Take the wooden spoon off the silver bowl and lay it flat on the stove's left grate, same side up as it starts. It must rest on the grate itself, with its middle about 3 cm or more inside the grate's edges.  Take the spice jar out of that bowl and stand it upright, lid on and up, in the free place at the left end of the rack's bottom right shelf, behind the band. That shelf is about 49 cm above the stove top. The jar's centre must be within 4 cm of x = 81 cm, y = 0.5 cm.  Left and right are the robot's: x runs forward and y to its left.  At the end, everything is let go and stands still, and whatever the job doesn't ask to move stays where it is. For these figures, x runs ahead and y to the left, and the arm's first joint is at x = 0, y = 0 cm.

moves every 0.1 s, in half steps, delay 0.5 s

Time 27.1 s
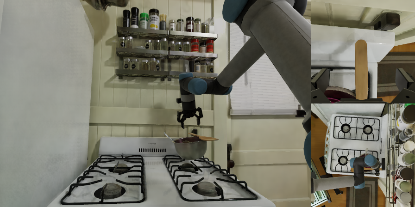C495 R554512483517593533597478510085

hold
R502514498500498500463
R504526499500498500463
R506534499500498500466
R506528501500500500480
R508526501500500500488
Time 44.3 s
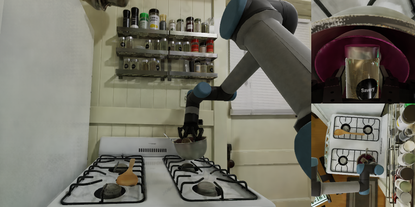C495 R544533452483593466587498451040

R502460498525496495490
R502462498529496494490
R501464496535494493490
R501464492542494492490
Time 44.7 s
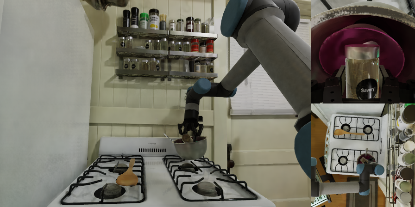C495 R544528453483593467587498451040

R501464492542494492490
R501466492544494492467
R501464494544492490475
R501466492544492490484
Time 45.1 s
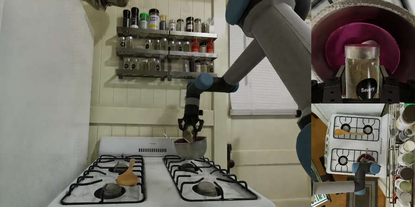C495 R544522452486597481588503453040

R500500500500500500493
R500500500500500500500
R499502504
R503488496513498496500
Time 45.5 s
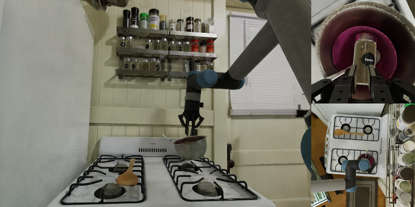C495 R544517451492599506590510458011

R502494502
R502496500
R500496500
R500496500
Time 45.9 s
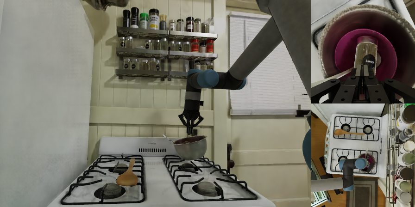C495 R544516451493599513591511460001

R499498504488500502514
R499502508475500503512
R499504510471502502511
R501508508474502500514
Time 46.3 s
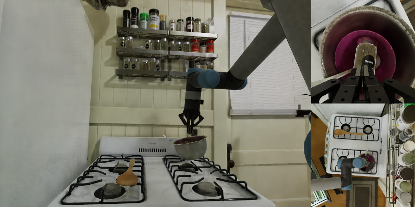C495 R545516451495599516591512461001

R501508508475502503514
R503508508477502503512
R501506508479502503500
R503506506488500500500
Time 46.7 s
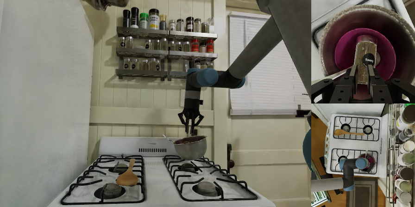C495 R544516451494600507591509460013

R501506506488500500514
R503506505488500500514
R501506506484502502512
R503506506484502502500
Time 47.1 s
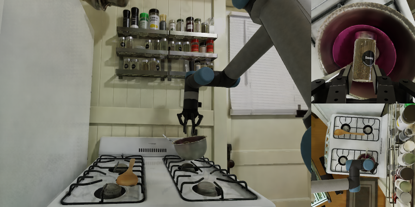C495 R544517452492599493591504458027

R501506506486502502500
R503506506486500500500
R501506504490500501500
R503506505488500500513
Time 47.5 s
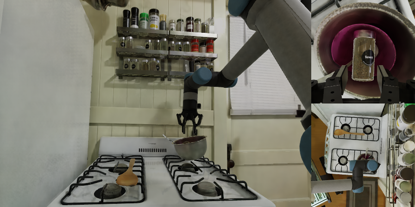C495 R544517453492599485591501458040

R501506504488502500513
R503506506486502502511
R501506506486502502500
R503506506486502502500
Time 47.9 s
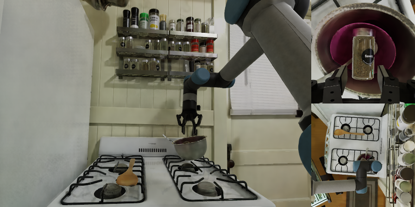C495 R544517454491597476590498457040

R501506506486500500500
R503506505492500501500
R502504502
R502504502
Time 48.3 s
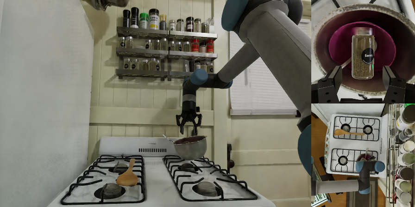C495 R544518454491595469590495457053

hold
hold
hold
hold
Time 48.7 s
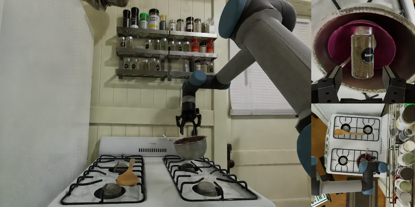C495 R544518455490592463590493457053

hold
R502512498
R501524496502500498500
R501534494503500496500
R499530494
R499528494502500498500
R499528492
R499530492
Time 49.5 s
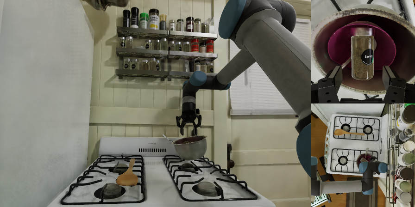C495 R544519455490592463590493457053

R499524494
R499522496
R499520494
R499520494
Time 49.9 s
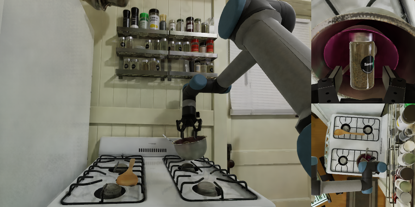C495 R544525454491593465590492457053

R499520494
R499518496
R499518494
R499516496
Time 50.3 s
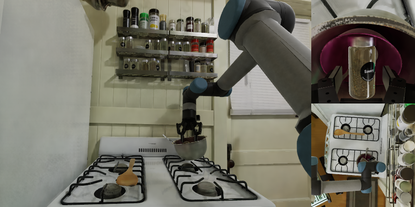C495 R544529454491593465590492457053

R499516494
R499514496
R499512496
R499510496
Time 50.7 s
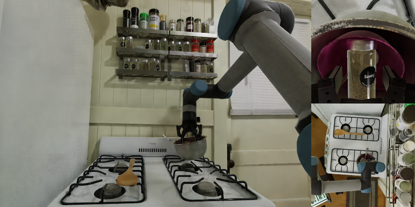C495 R544531453491593465590493457053

R499510496
R499510496
R499508496
R499508496
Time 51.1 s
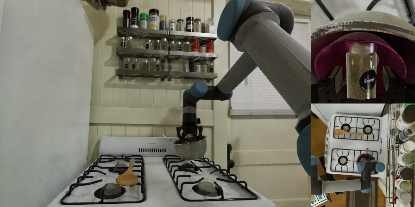C495 R545533453491593465590492457053

R499510496
R499510496
R499510496
R499508496
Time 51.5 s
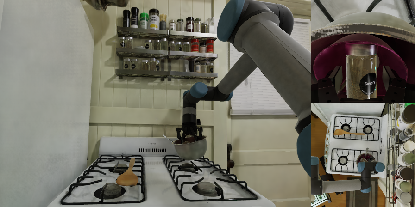C495 R545535453491593465590492457053

R499508496
R499508496
R499508496
R499508496
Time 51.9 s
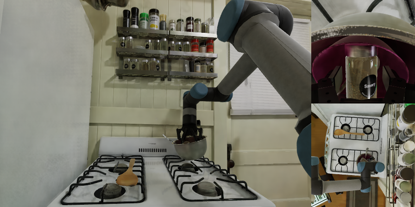C495 R545536452491593465590492457053

R499508496
R498506498
R498504498
R498504498
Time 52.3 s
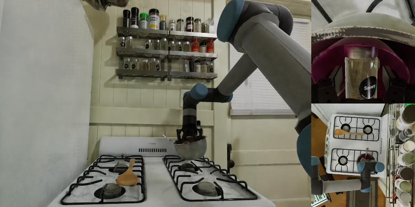C495 R545536452491593465590493457053

hold
hold
hold
hold
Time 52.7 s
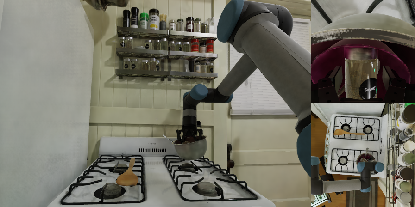C495 R545537452491593465590492457053

hold
R500500498500500498460
R500500498500500498460
R500500500500500500460
R500498500500500500460
R500498500500500500460
R500498500500502500460
hold
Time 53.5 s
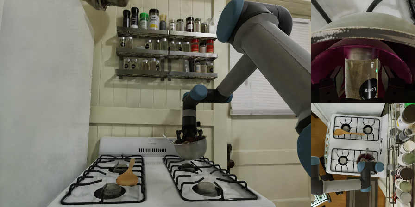C495 R544537452492593465590492457045

hold
hold
hold
hold
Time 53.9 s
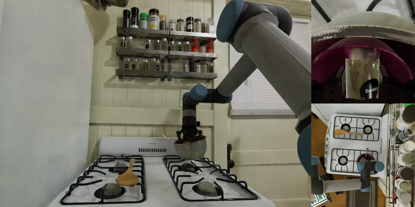C495 R544538452492593465590492457040

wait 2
R502486500
R502474500
R500464502
R500472502
R499470504
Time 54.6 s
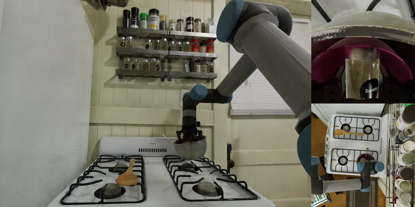C495 R544537452491593465590492456040

R500468502502498500490
R498462502
R498466502
R498466502510498497490
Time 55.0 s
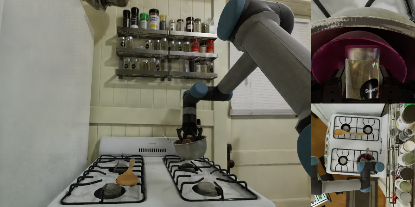C495 R544534452491593464590492456040

R498466500519498497490
R498466498525496497490
R498468498529494496490
R499470496535492495490
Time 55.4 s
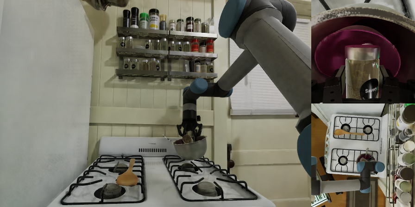C495 R545529451492593465590492457040

R497470494541492494490
R497470494543492494490
R497470494543492494490
R499470494544492492490
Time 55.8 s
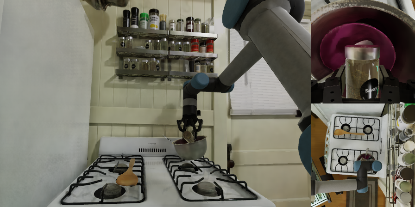C495 R545523451493597475590495457040

R499470492543492494490
R497470492544492492490
R497470494543492494490
R497470494544492492490
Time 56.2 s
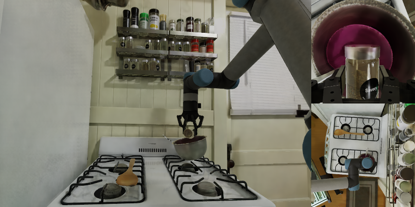C495 R545518451498600499592502461040

R499468494543492494490
R497468492542492492490
R497468492541490494490
R497470492542490492490
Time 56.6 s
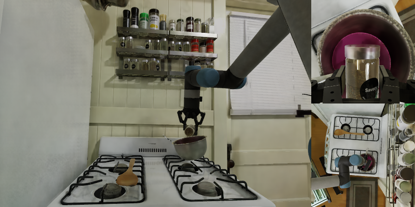C495 R545513449502597526594507466040

R499480494527494496490
R496490497512498498490
R496498499
hold
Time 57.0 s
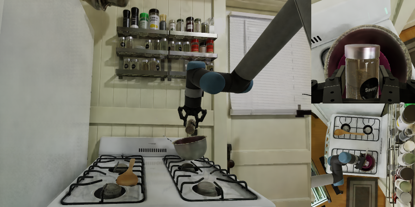C495 R545508448504586550596511473040

hold
hold
hold
hold
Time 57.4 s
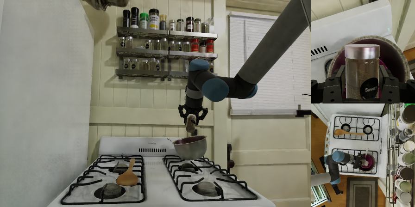C495 R545505447504578563597512478040

hold
R497494504502498500490
R492480517508496499490
R485458534518492499490
R477434551531488498490
R471412561540486500490
R465394566547484498490
R463378563553484495490
R464366558557484494490
R467360546560486492490
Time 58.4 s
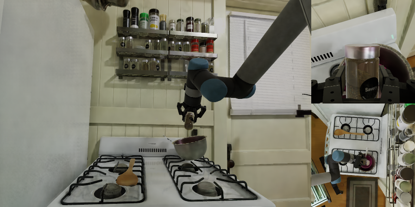C495 R543500451502573568597513482040

R471358534562488492490
R475360519562490490490
R479366505562494492490
R485378492558496492490
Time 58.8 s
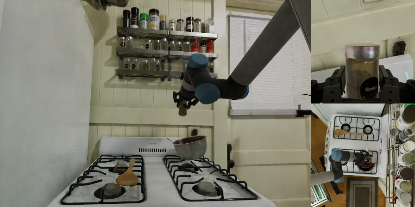C495 R537480462496549587599515496040

R490394484551500493490
R495410479545500494490
R497430477537502497490
R499450480529502498490
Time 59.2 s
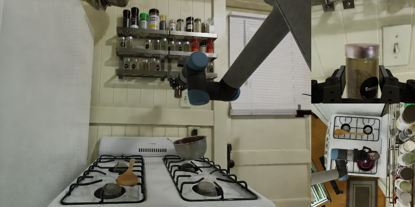C495 R532454467491513599599509508040

R498472488516502498490
R499488496508500499490
hold
hold
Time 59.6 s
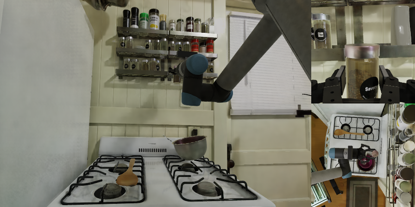C495 R531435464490482598599502511040

R499504504
R499504504
hold
hold
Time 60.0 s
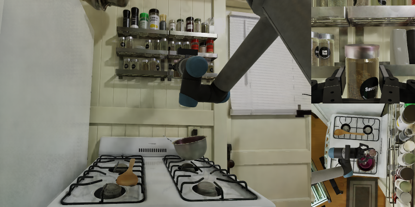C495 R531430462490471595599500510040

hold
R503490506506500501490
R505480511514500500490
R504470515522500501490
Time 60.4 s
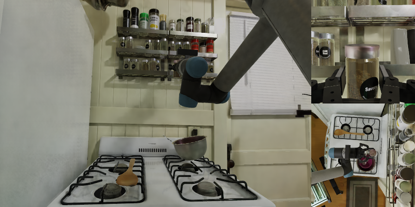C495 R531430462490471595599500510040

R502470516524500501490
R500470516524500503490
R500472516524500503490
R500472516526500504490
R499472518528500502490
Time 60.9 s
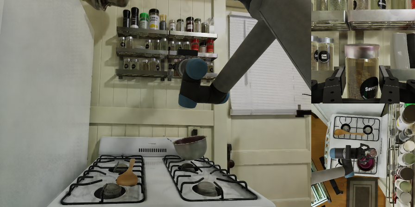C495 R531428463490466594599500510040

R499474520528502502490
R499474520528502502490
R499476520528500502490
R499476522524500501490
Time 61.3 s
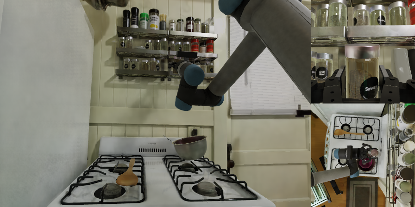C495 R531422466491452587599500511040

R499478524520500503490
R501478522516502502490
R501484524518500502490
R500486526520500501490
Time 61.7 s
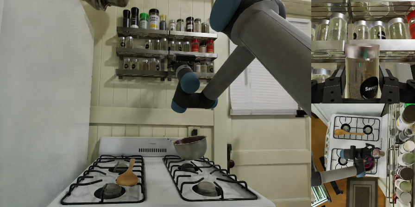C495 R530417469492438578599500510040

R498496528522500501490
R498500526522500501490
R499510522520500503490
R499512522518500502490
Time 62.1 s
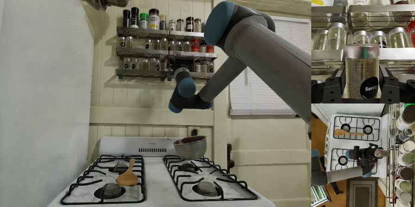C495 R530413473493428569599500510040

R499520524502500500490
R498522526490500499490
R499520520486500498490
R502508516480500497490
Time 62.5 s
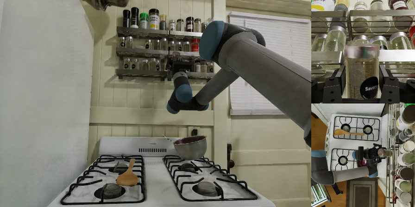C495 R530412477494419559599500510040

R500502514472500496490
R500498516464500497490
R500492514464502497490
R500488514464500497490
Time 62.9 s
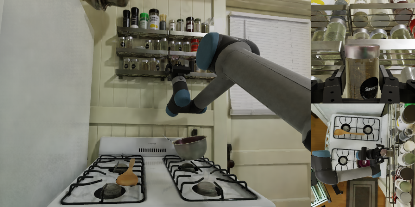C495 R529416482494419558599500510040

R498488512464500497490
R498486512466500497490
R496488512464500497490
R499490506476500499490
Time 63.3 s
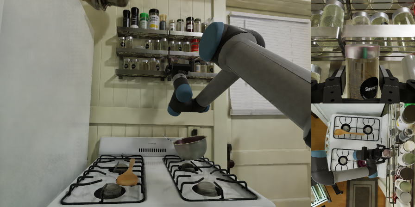C495 R529417485492430571599500510040

R497492506480500499490
R499494506480500499490
R497494508478500497490
R497496506480498497490
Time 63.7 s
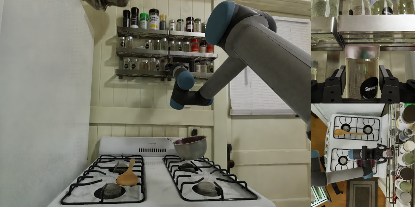C495 R529416488492448585600500510040

R497496506484500498490
R499498506482500499490
R499496504486500500490
R500496502488500500490
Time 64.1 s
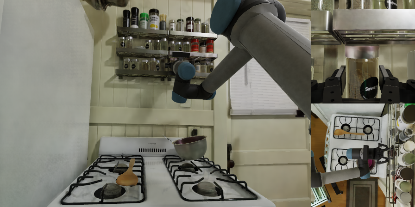C495 R529416491491461592600500510040

R500496500492500499490
R500498502492500499490
R500498502492500499490
R500498502492500499490
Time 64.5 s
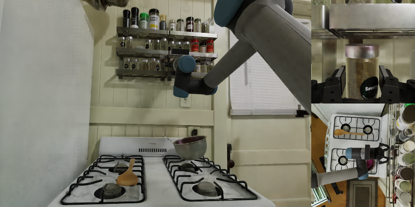C495 R528416493491472596600500510040

R502496500494500499490
R500496500494500501490
R502496500494500501490
R502496500494500501490
